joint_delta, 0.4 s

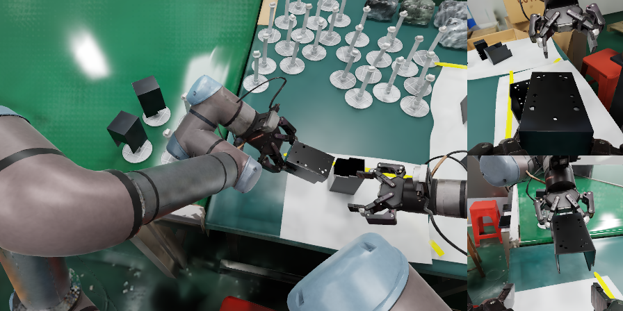R joints 34 -110 138 -73 -44 37, 350 -244 168, 33 80 -50, 92 -38 0, 87. L joints 52 -68 111 -158 -136 -111, 448 -118 155, -20 -75 -63, -91 39 -16, 63. Camera 9 8 880, 53 4 -85, 2 -100 -4

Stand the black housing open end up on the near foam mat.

R500500500500500500501 L463547538375407365460
